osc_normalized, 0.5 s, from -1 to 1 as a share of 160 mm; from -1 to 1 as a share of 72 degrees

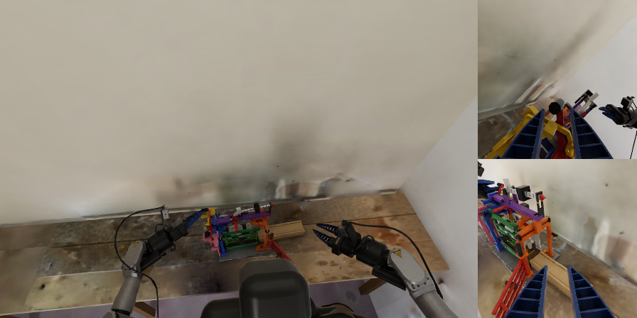R 329 -280 269, 67 67 -33, 71 -71 0, 24. L 457 190 247, 47 -86 17, -66 -22 72, 29. Camera -65 41 1203, 65 -4 -76, -9 -100 -3

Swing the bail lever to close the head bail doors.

[0.000, 0.000, 0.000, 0.000, 0.000, 0.000, 0.53, -0.072, -0.121, 0.115, 0.094, -0.179, 0.037, 0.42]
